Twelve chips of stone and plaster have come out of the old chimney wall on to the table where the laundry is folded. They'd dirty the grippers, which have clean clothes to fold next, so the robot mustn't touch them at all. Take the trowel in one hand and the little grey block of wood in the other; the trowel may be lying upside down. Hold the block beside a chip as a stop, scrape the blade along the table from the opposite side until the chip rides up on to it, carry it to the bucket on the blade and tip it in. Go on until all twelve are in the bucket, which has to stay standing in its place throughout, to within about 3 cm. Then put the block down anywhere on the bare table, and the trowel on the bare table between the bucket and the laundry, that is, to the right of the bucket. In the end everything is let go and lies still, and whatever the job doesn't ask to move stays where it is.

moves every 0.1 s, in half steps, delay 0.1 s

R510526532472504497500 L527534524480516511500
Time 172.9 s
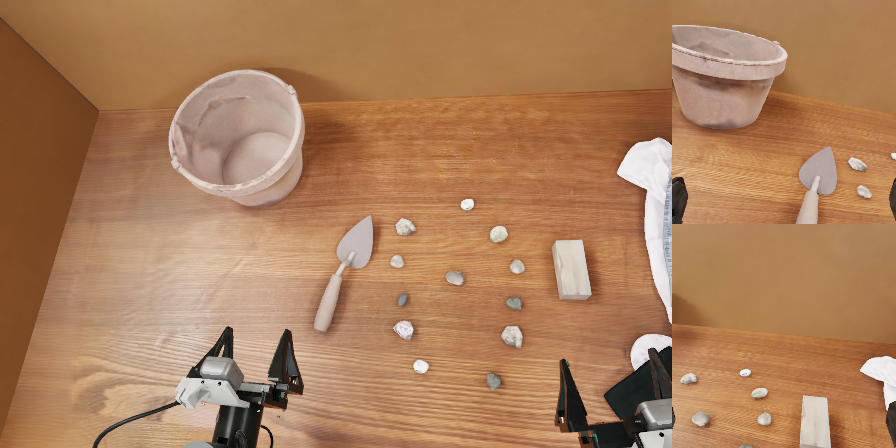C566 R553660269489501599599502511093 L444665279512508599597479490094

R519550563446508495500 L556568546459532522500
R525568583428510494500 L573604555445540530487
R525544586436510493500 L577590550455544531487
R525528586448510493494 L568564550471542530475
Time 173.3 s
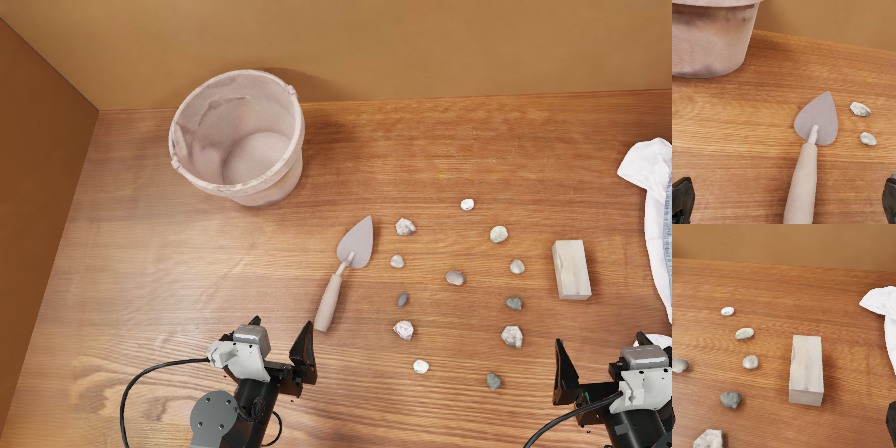C566 R557676279495543590600503504093 L452683286524538589597484481081

R526530585453510493494 L563560550476540527481
R528538580453510493492 L544532535489530520491
R528544580455510495495 L528500522500520511500
R522512563477508495500 L517474520511512506500
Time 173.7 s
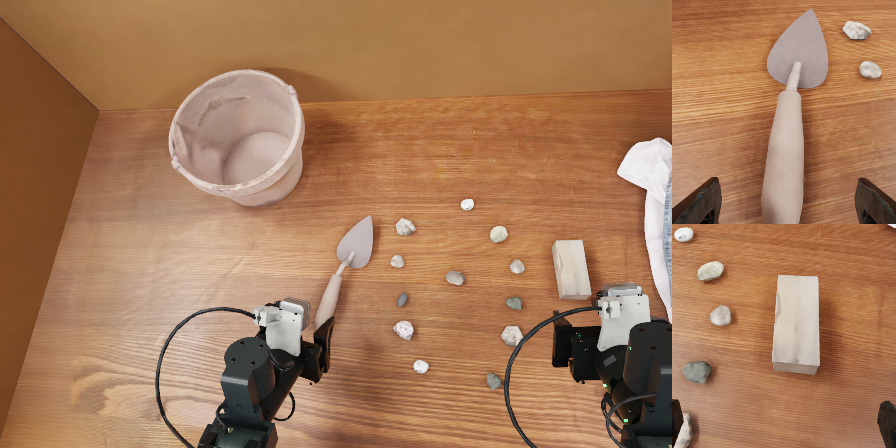C566 R560689289499573569600502500084 L458694290530555578595491470062

R516488544496506496500 L514472520511510503500
R512474525507504496500 L513476515510508501500
R510474524508502497500 L513478515508508500500
R509474523507502499500 L510482513507506501500
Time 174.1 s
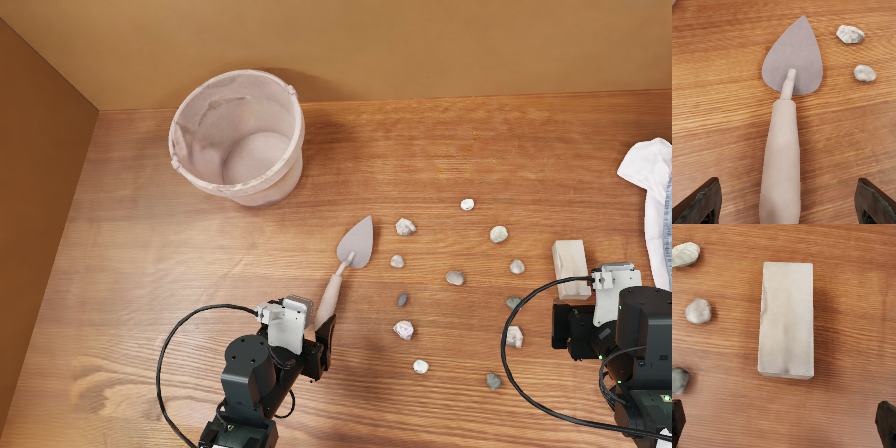C566 R561691292501576565600501498084 L459692292532553579594492467062

R507474524507502499500 L507490507
R506480520506502497500 L503494503
R504490510
R501498504
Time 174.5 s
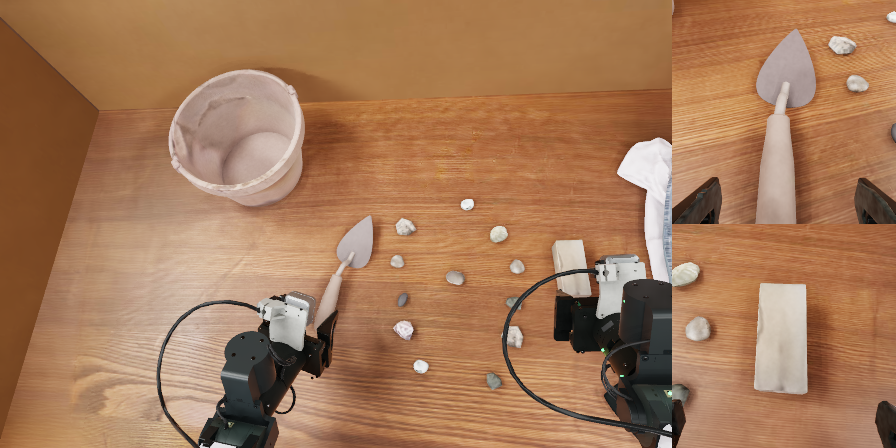C566 R561688294502574567600500497084 L460691292533552579593493465062

R500498503
hold
hold
hold
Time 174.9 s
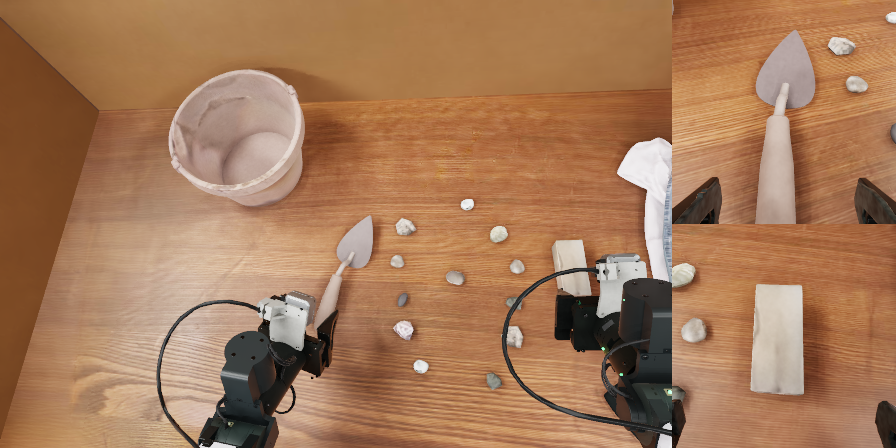C566 R562688295503574567600499497084 L460691292533552579593494465062

R496524521501498501490 L499532510
R493550541501498501490 L500566520500500497500
R492568542496498501490 L500592508490502499500
R492570534494498500494 L501600490482502502500
R493552527 L500578489486500503500
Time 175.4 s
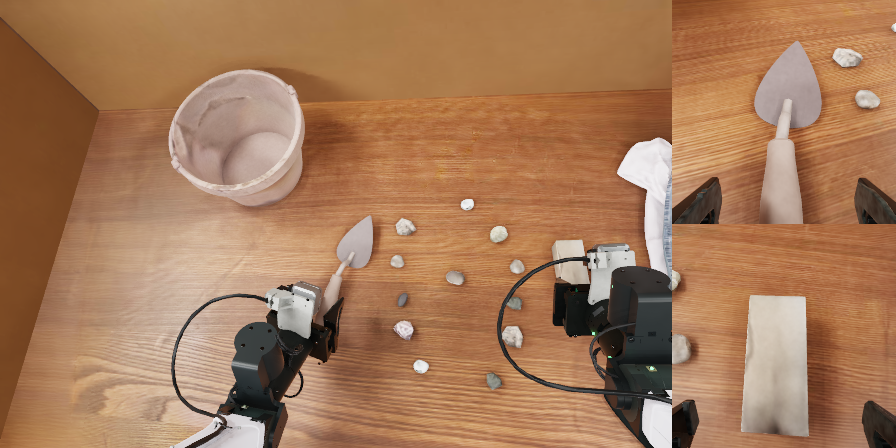C566 R562697302503574568600499497069 L462698299535547581593494463062

R492544520 L501570490487498502500
R493540513 L497550489490498501500
R493540513 L496532487490498501500
R494526506 L496514490
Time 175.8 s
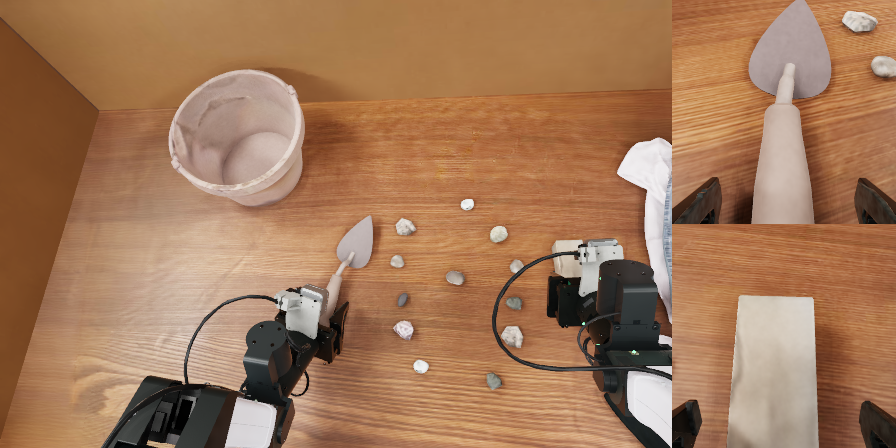C566 R562704306503573568600499497069 L462705299535550579593493463062

R494514500 L496510490
R493504499 L496510490
R493502499 L496510490
R493502499 L494510492
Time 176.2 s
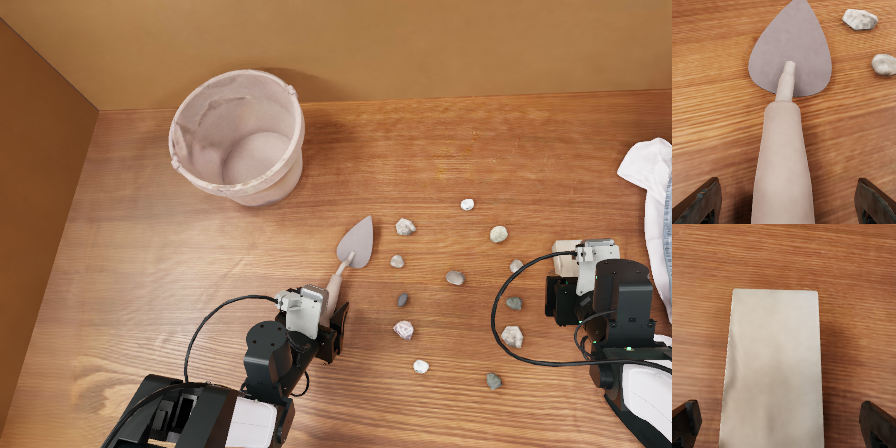C566 R562706306503574568600499497069 L462705299535550579593493463062

R494504497 L496508493
R497504497 L496508493
R497504497 L496506493
R497504497 L497504494
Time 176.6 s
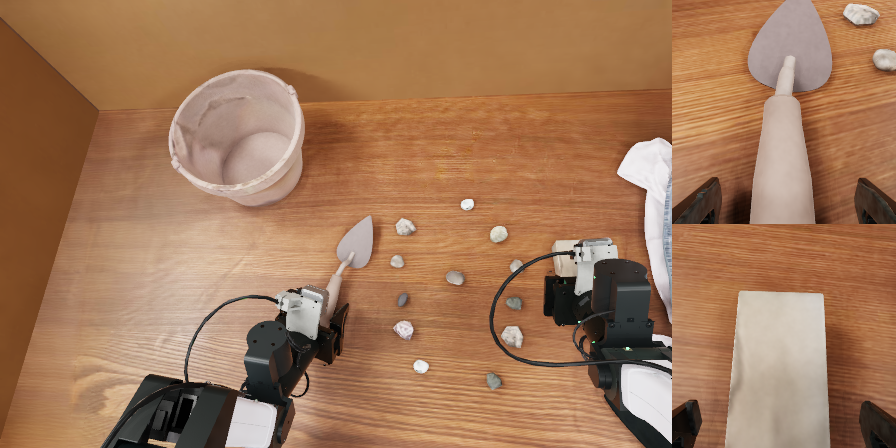C566 R561706306502574568600499497069 L462706299535551578593493463062

R500504497 L497504494
L497502494
L499502496
hold
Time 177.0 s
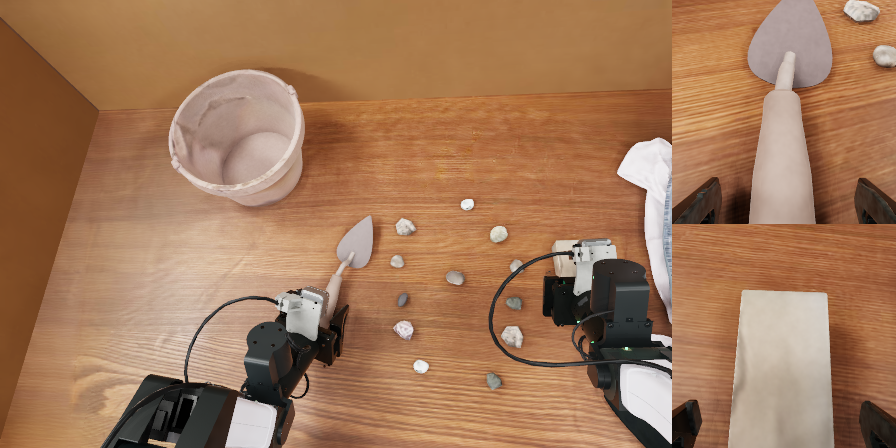C566 R561706306502574568600499498069 L461706298535552578593493464062

hold
hold
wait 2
R500502497499502501460 L500498500503500500460
R500502497499500501460 L500498500503500500460
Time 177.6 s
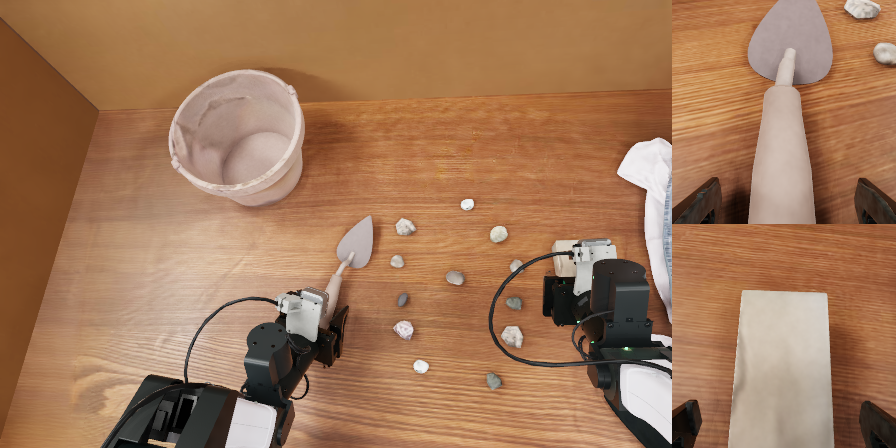C566 R561706306502574568600499498048 L461706298535552578593492464040

R500502497499500501460 L501500501500500500460
R500502497499500501464 L500502500499500501474
R497502497499500501464 L501502501500500500474
R497502497499500501464 L501502501500500500474
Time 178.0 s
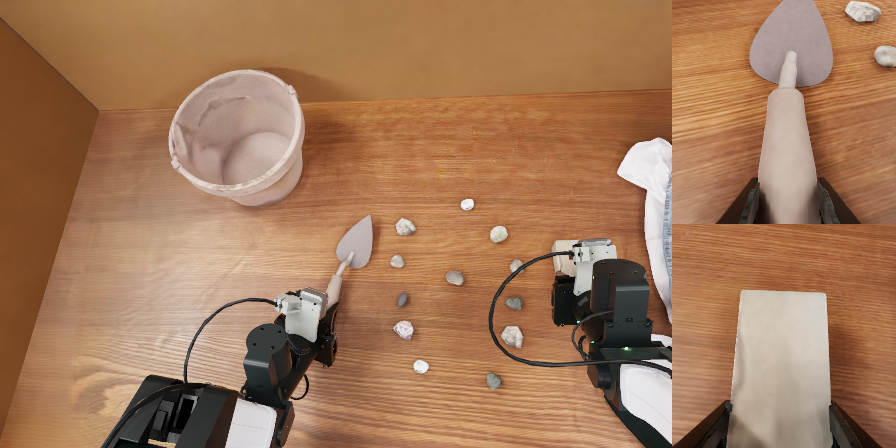C566 R561706306502574568600499498038 L461706298534551579593493464027

R497472497 L501468504499502501490
R496442499499498501490 L503436508497504506490
R463422512494470497490 L509404540495514520490
R431410533496444496490 L515386579497526534490
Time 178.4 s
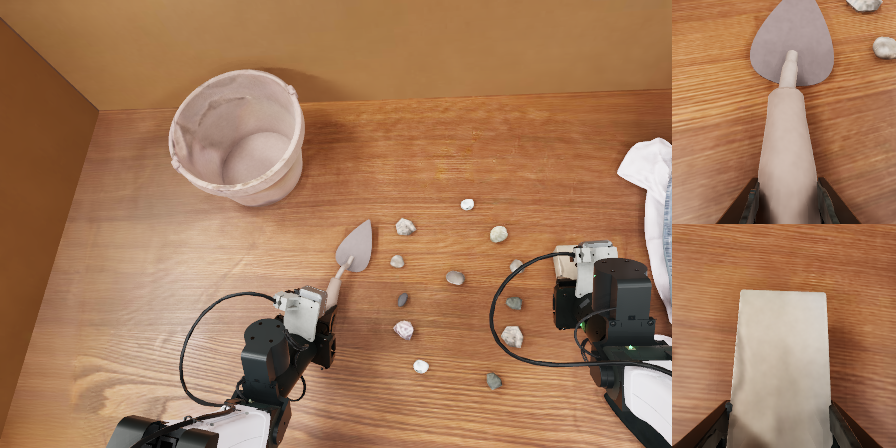C566 R561704302501580560600499499038 L461704296532563571593492465027

R394402562499414496490 L526390616502536544490
R368404572500394497490 L532404633507544549490
R354432578504382499490 L526452604513536538490
R348466569504378499490 L515500562513526524490
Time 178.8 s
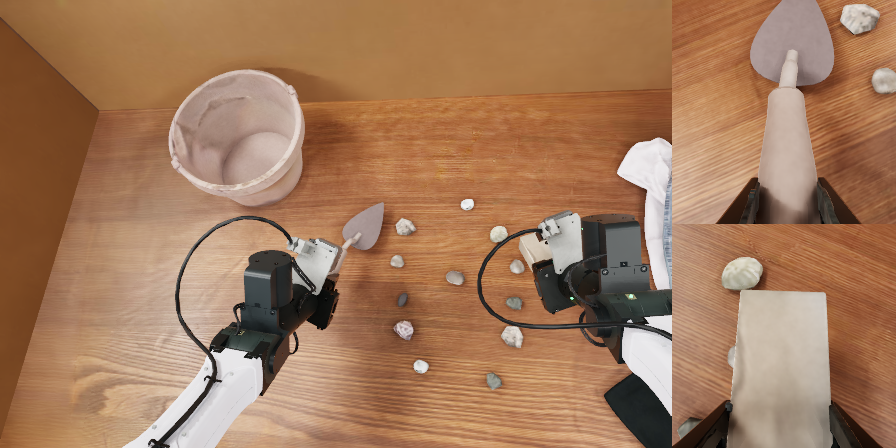C566 R544694311478586546591501542038 L464693312529575560586507449027

R346492562508380500490 L506512525510516513490
R346498562516382504490 L507496521510510507490
R383506550518410507490 L506480520511506503490
R421510535517436508490 L507478518510506501490
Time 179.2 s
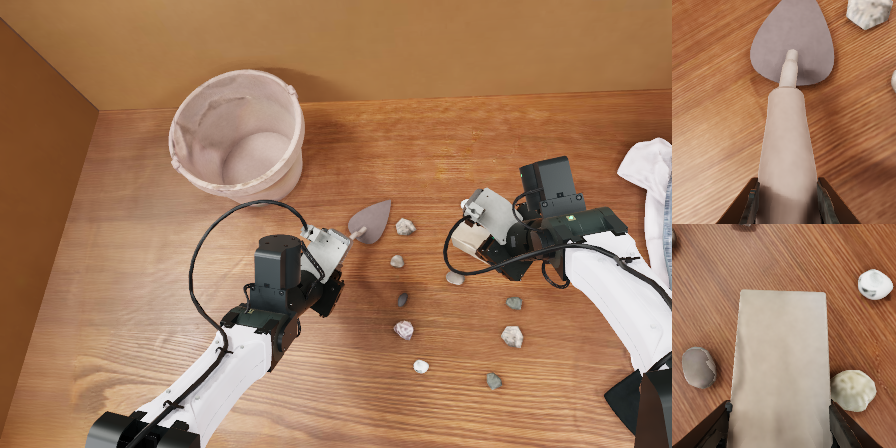C566 R522698319458587525556503583038 L464697312527576558583512446027

R459500516513462507490 L509478517510506501490
R475488512510478507490 L509478517510506501490
R479478510510486507490 L509478517508504500490
R480478511510490507490 L506480514507502499490
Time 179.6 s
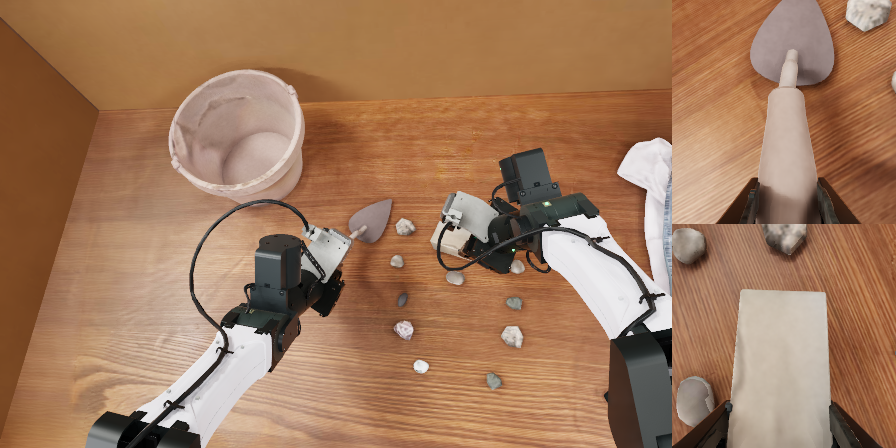C566 R520701320454586521545502589038 L464697313528576559582513444027

R482478510509490506490 L504482516507502499490
R482478510507492507490 L503486511
R485480510506494506490 L503492506
R489488506504496504490 L501496501
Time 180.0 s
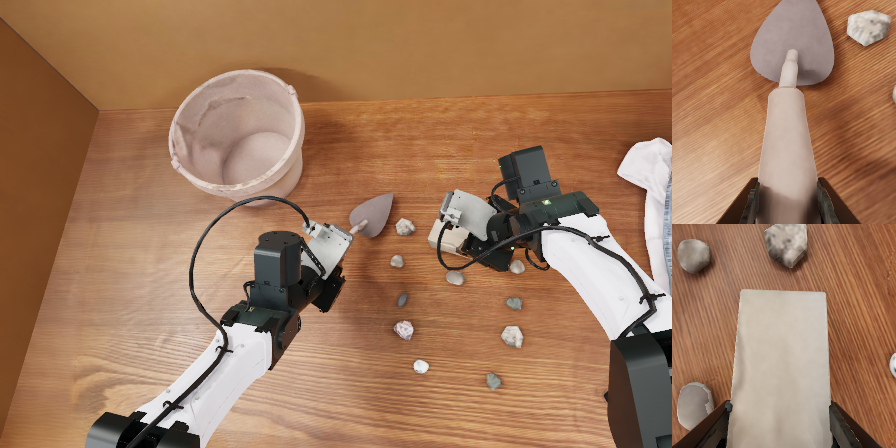C566 R518699321452585522542500591038 L465695315528574561582515444027

R494494503
hold
hold
hold
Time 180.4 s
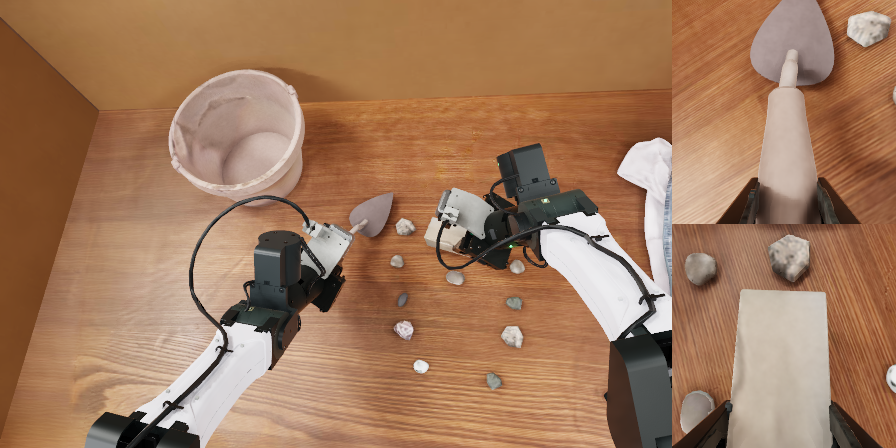C566 R517698321451584522541500591038 L465695315529574561582515444027

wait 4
R485510510 L499508501
R469522520 L500518503500500497490
R468532519 L501528499
R477542506493504499490 L503542489492500500490
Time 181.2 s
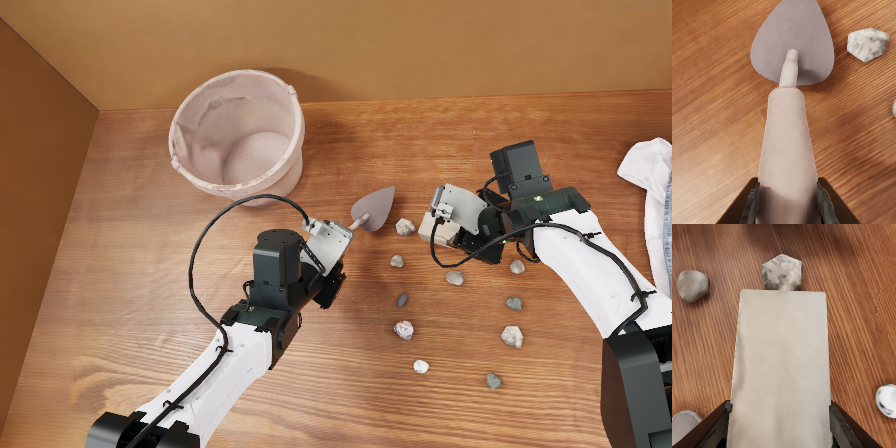C566 R513699324449583524539497592038 L466693317530571564581516444027

R493536501493506499490 L505552480489500500490
R503524503494506497490 L507556476489498500490
R504514501497506497490 L507552473487498502490
R504512501497506497490 L503552466484498502490
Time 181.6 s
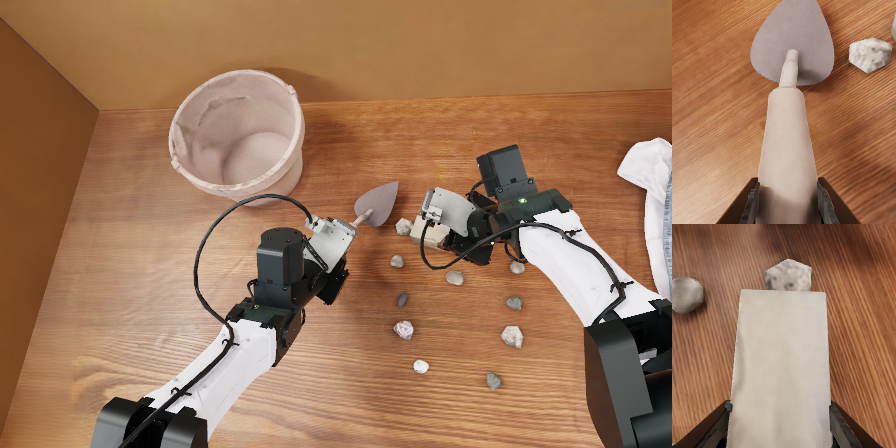C566 R511702324449583523539499592038 L468695318531569565581516443027

R506512500496506496490 L505548463484496502490
R506512497494506497490 L512546462486496503490
R506512497494506497490 L518544459486496503490
R506512497494504497490 L517544460486494503490
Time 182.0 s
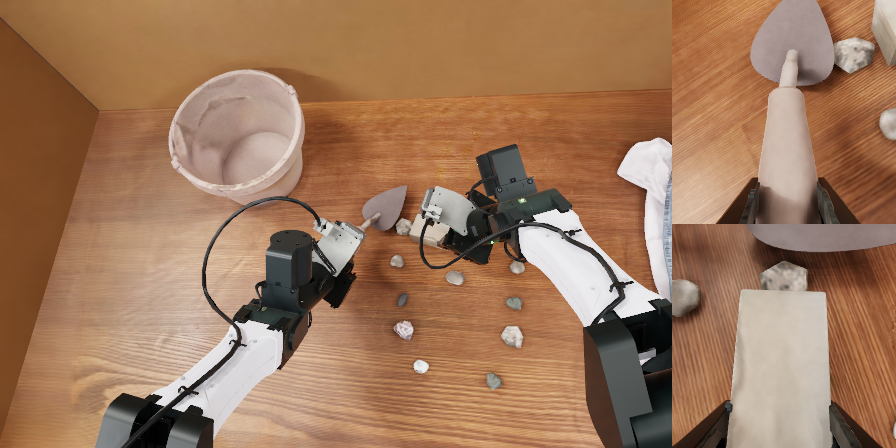C566 R511702325450583523540498591038 L472696316533570563580515442027

R504510496 L512542462487492504490
R503506497 L512540462489492503490
L512538462487492504490
L510538462487490504490
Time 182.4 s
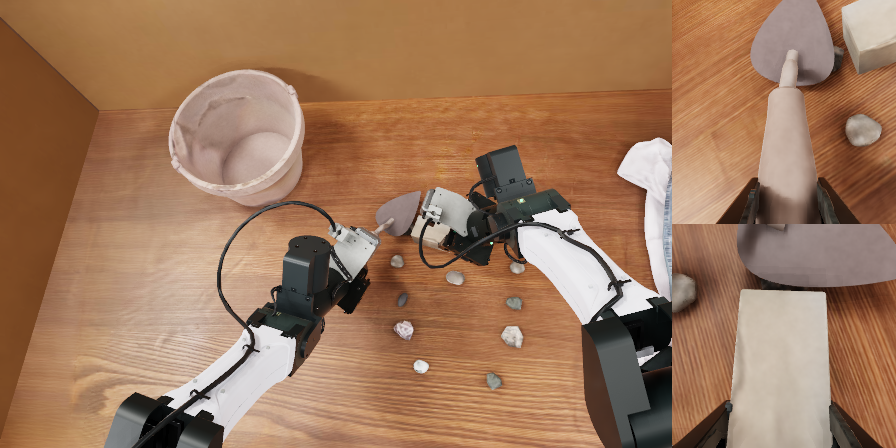C566 R512703324451584523541500591038 L477697314534570563579515441027

L510536465487490504490
L508536463490490504490
L504534465489492503490
L503534466489496503490
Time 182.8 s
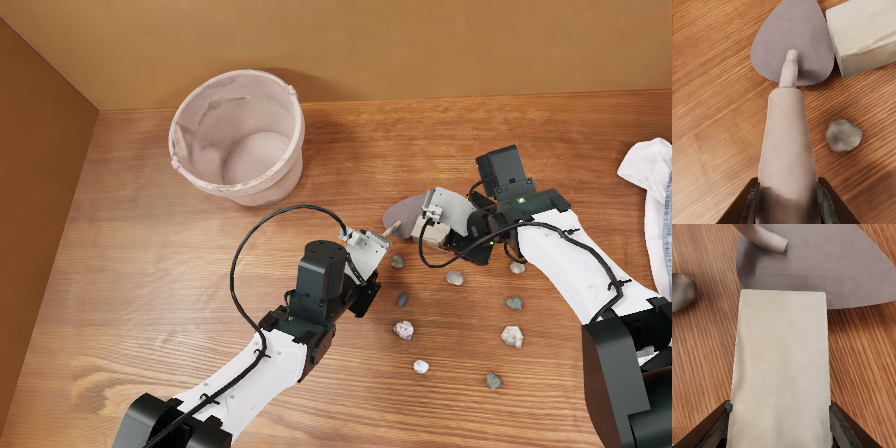C566 R512703324451584523542500591038 L479697313531570564581516444027

R503490497 L497528469487498499490
R506478497 L493522470486500494490
R515466493 L483516475483500489490
R524456493 L476510479481500482490
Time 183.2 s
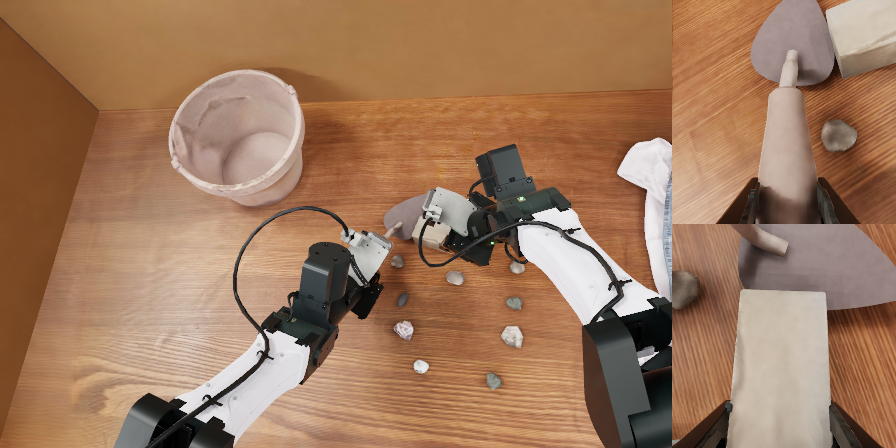C566 R512703324452585521542501591038 L480698312532572562581513443027

R530448490506500503490 L470496488481500473490
R534440491509498503490 L467484493481500468490
R532442493511498503490 L472468497486500472490
R527446490511496503490 L479452504491502477490
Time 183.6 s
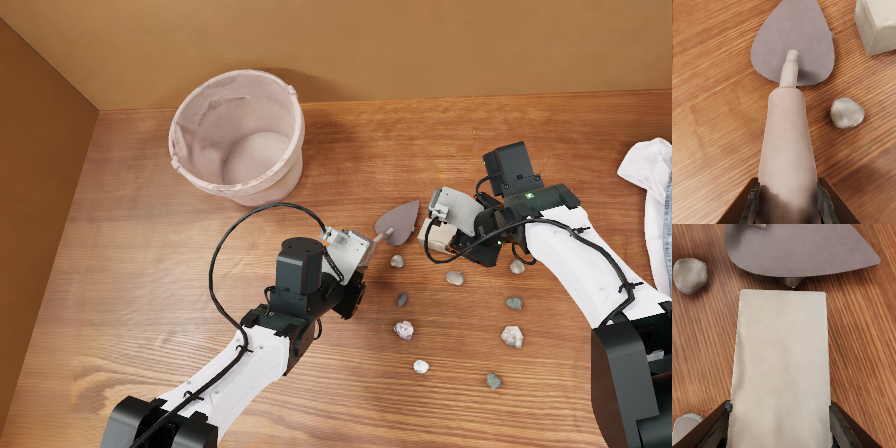C566 R516700322453586520543502590038 L473698311540573555583497444027

R517458489509496503490 L492456506497502486490
R511466489506496503490 L499468504501502490490
R510470490506496503490 L500488497
R508470491507496504490 L497498492
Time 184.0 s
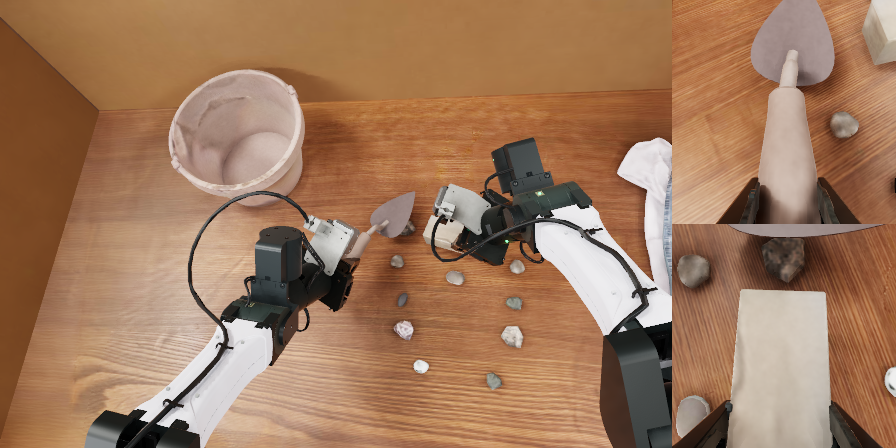C566 R517699322453586520542502591038 L473693313545571554582492443027

R510470493507498504490 L496498493
R510470493507498504490 L494498494
R506470497507498504490 L494498494
R501478499506498503490 L496500496
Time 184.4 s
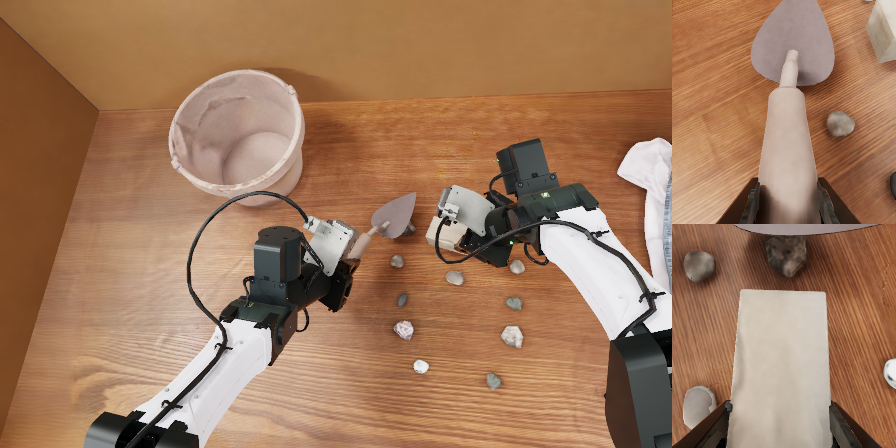C566 R518696321452585522542500591038 L472692313545571554582492443027

R497492497 L499502496
R497502497 L499504496
R499506499 L499504496
L499504496
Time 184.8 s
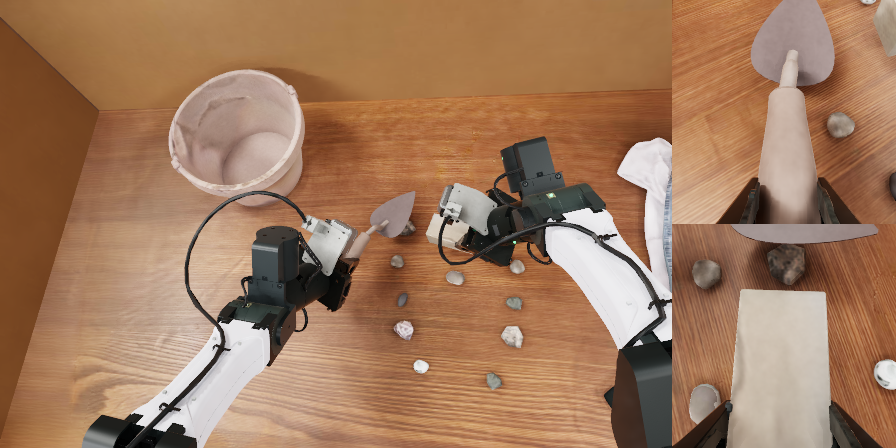C566 R518694321451584523541500591038 L472692312545571554582491443027

L499504496
L499504496
L499504496
L499506496
L499506496
R489514506 L483506503502498513490
R479524510 L466508509509498525490
R475534512 L455508515513498535490
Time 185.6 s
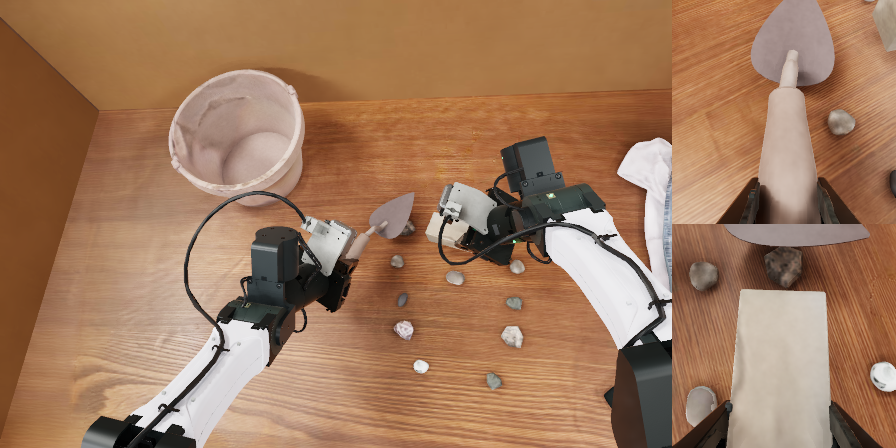C566 R518694322451583525541497591038 L471692312543572554582493443027

R470546507494500500490 L449508520516498541490
R476556504490502499490 L461518514513498532490
R483558506490504499490 L473528510507498524490
R490544504491504497490 L483538506504498516490
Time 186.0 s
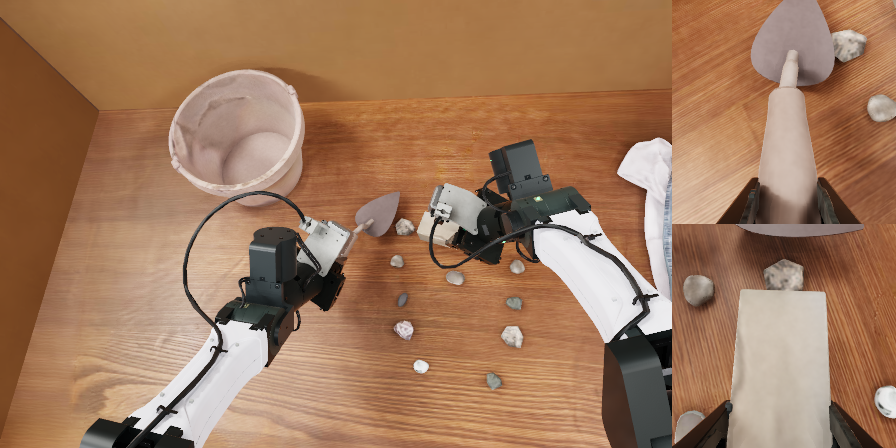C566 R514698323450583524540497591038 L466693314533573559582508444027

R494534503493504499490 L489546503500498511490
R496528501494502497490 L491546497496500510490
R496528501494502497490 L491542494494500509490
R494528500491502497490 L494530497497500509490
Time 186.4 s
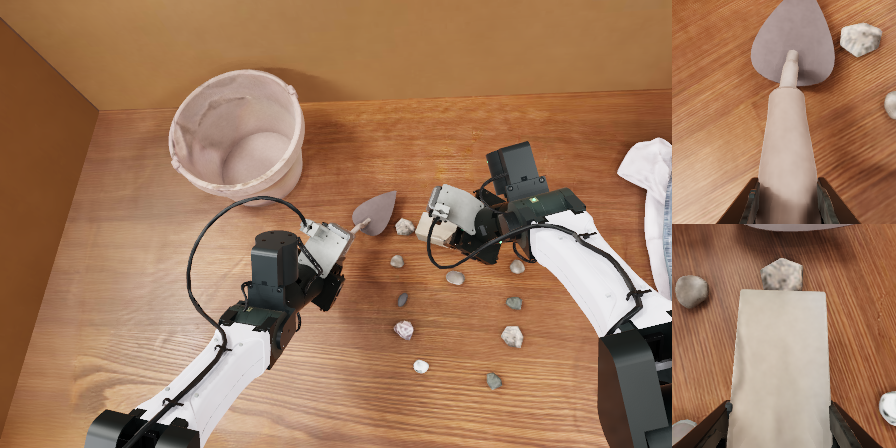C566 R514699324450583524541498591038 L466695315532573561582511444027

R497528500491502497490 L494526500497500509490
R496522501494502497490 L493528499496500507490
R497508506 L493528499496500507490
R497494509 L496522499497498506490
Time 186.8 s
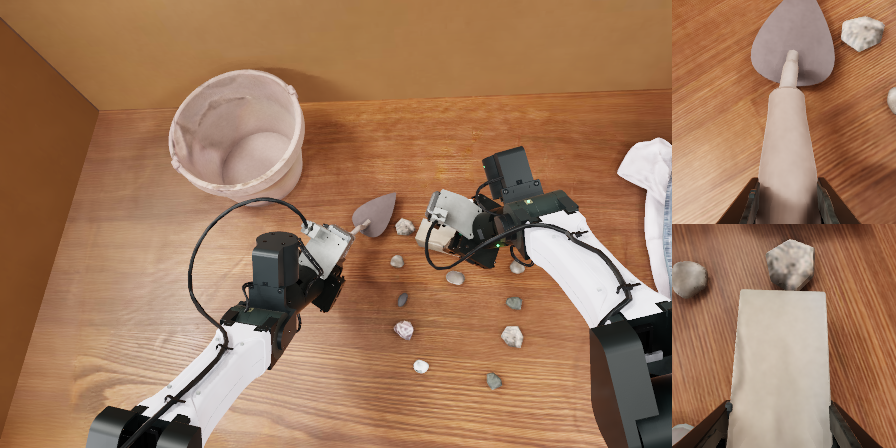C566 R513703323451584521541501591038 L465697315531574560582511444027

R499492507 L496512499
R500496503 L499504501
hold
hold
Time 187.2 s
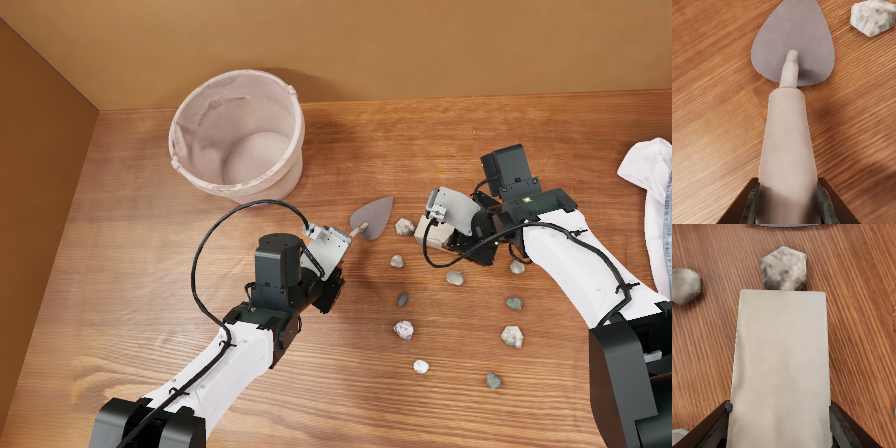C566 R513702324451584522541500591038 L464699315529574560582513445027

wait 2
R494504503 L507502499
R492508506 L511504497
R490512504 L515514493
R494514503 L518524490
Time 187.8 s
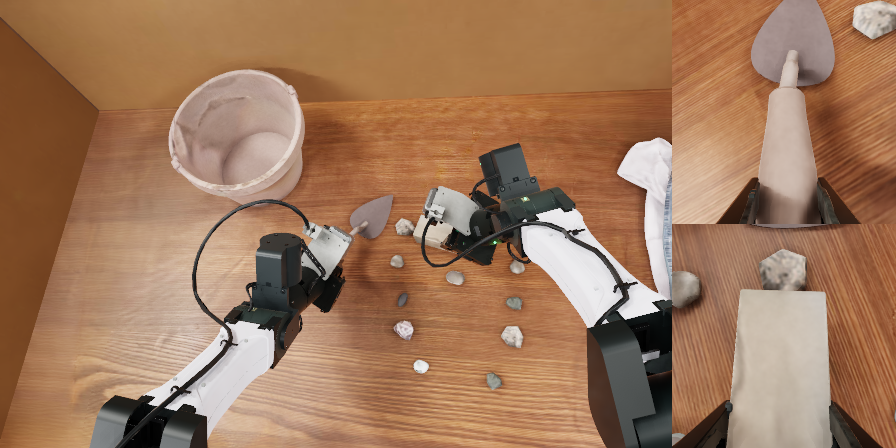C566 R512703324451584522541500591038 L465699315529573561582514444027

R497508503 L514522489
R499504504 L511518486
R499502504 L518516481493500499490
R499502504 L525516477493500499490
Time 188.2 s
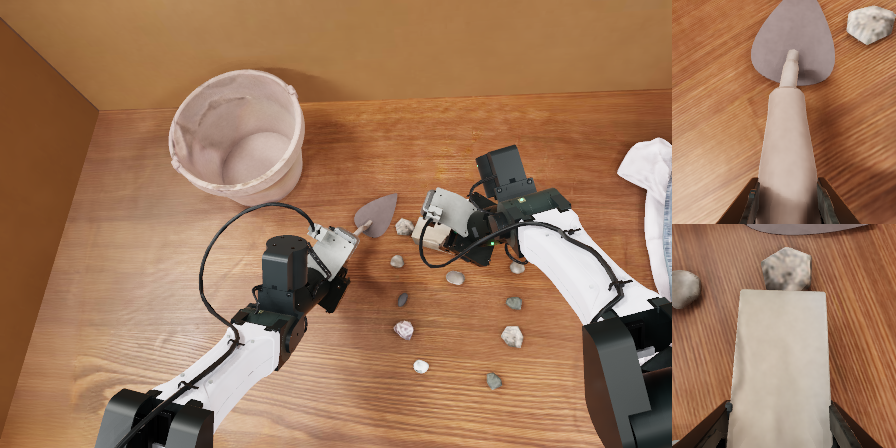C566 R512703324451585522541501591038 L467700316529572563582515445027

R499502504 L531516474493500499490
L534516471493500499490
L534514471493500499490
L534514471493500499490
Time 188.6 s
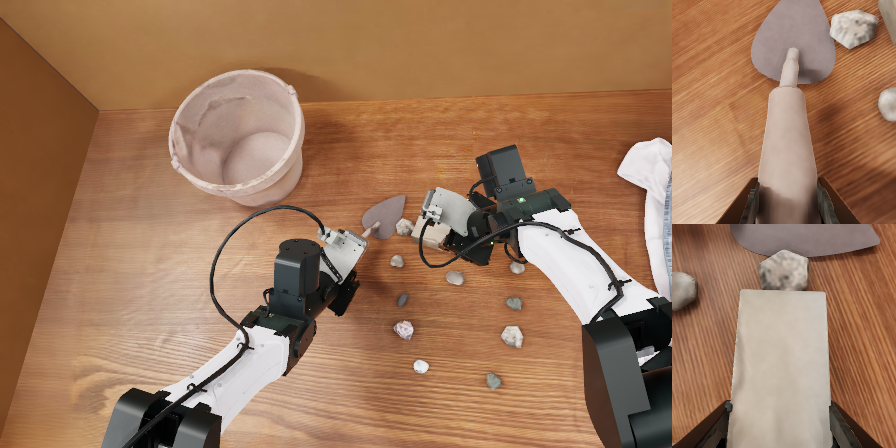C566 R512703324451584522541500591038 L471700314529572563582515445027

L534512471493500499490
L534512471493500499490
L534510471493500499490
L532510473494500497490
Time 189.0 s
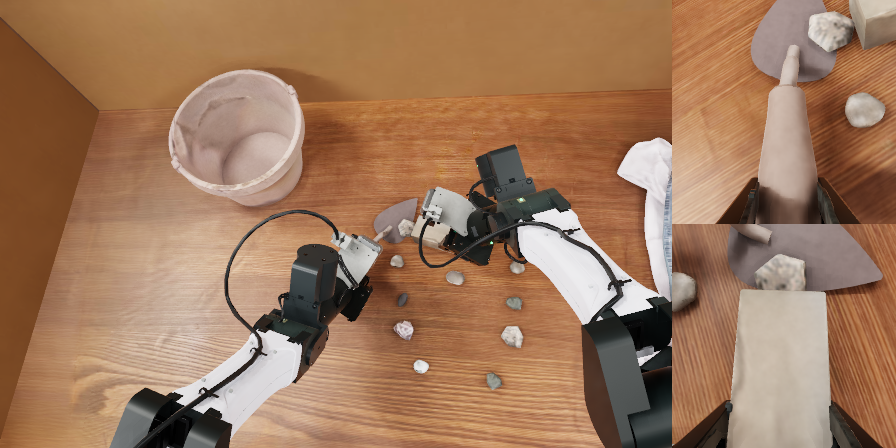C566 R512703324451584522541500591038 L476701312529573562581515444027

L524508476494498497490
L520508477494500497490
R503490497 L514502480491502494490
R506480494 L508496483490504490490
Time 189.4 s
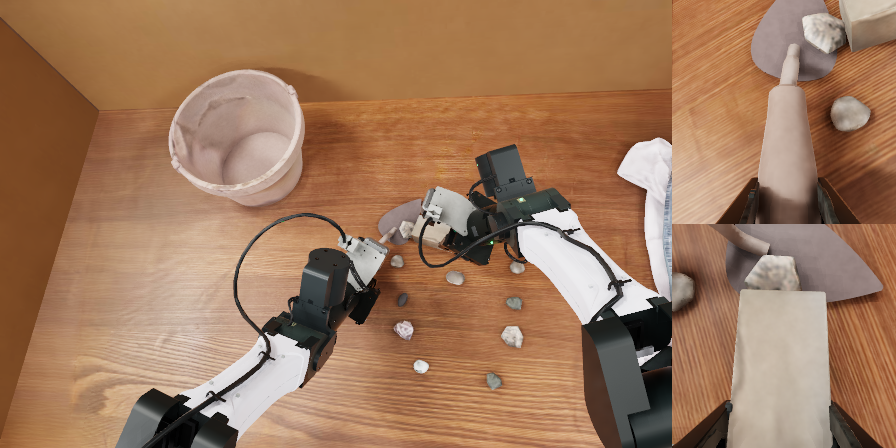C566 R512703325451584523542500591038 L477701311527573563583516446027

R514466491 L501490487489506483490
R525454488 L493484493486506477490
R532448487 L489474497484506468490
R535440487506500503490 L484464504486506463490
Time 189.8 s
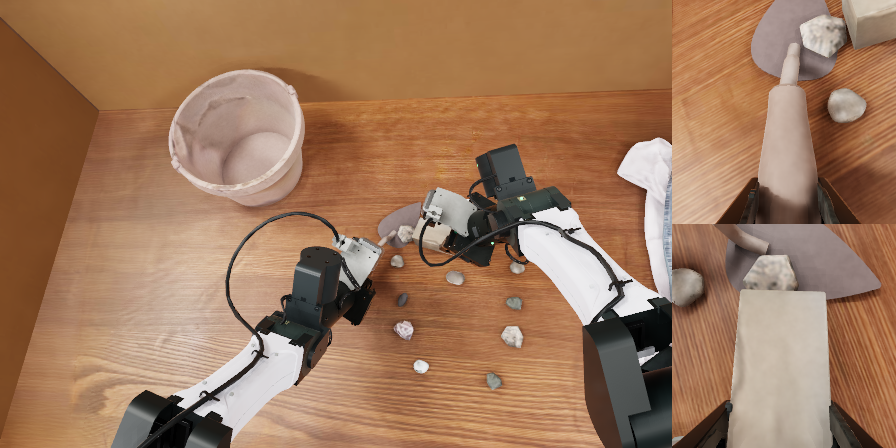C566 R513703322452586519542503591038 L475701310534575557583505445027

R535440493509498503490 L483448511491504469490
R531442488509498503490 L486432517497504477490
R521454487509496503490 L497432520504504484490
R514462486506496503490 L507436524511506489490
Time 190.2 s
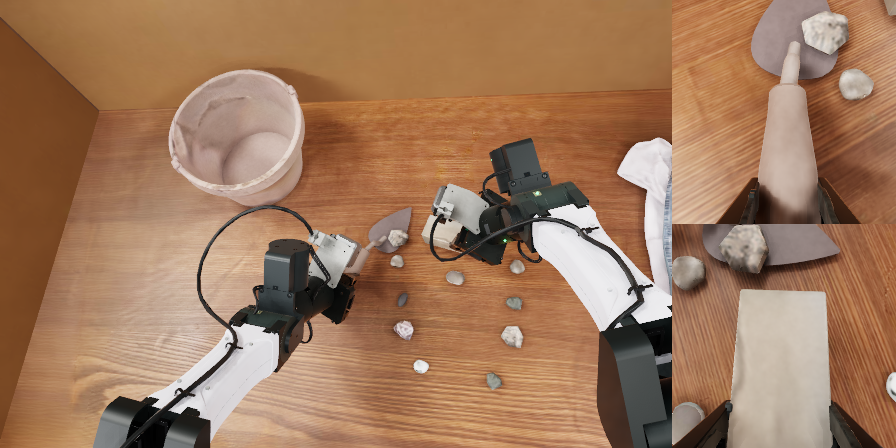C566 R516699323452585521543501590038 L470700309540576550584491446027

R511468486506496503490 L513444521513506490490
R511470486506498503490 L510450518511504491490
R511470486 L510452518510504493490
R510468487506498503490 L507452518510504493490
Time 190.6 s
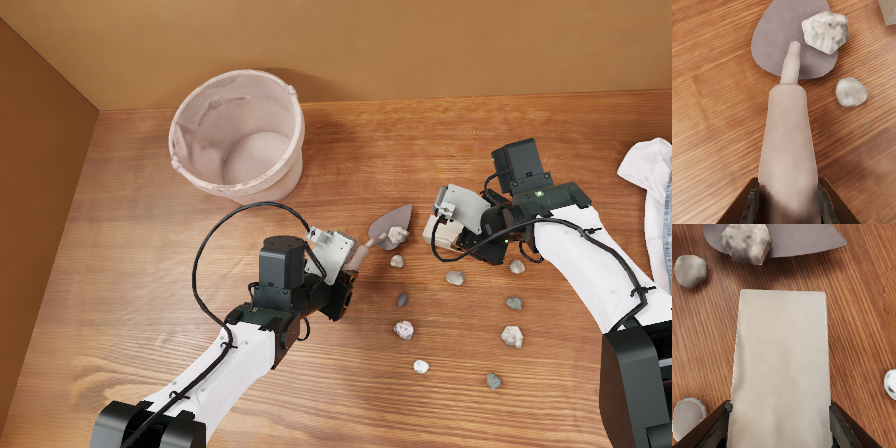C566 R517699322452586521542502591038 L471698309542575550583490445027

R507466496506498503490 L507458518511502494490
R503478497 L506472511507502496490
R503494494 L503492503
R501504496
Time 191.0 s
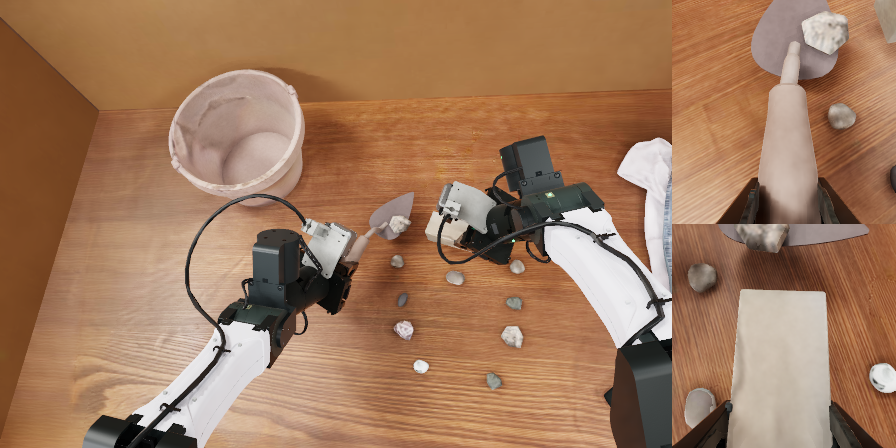C566 R518694322451584523541499591038 L472693312545572553582491444027

R501506496
R501504499
R501504499
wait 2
R536502521500490500490 L480454483499478501490
R571500542500480500490 L460408466494454503490
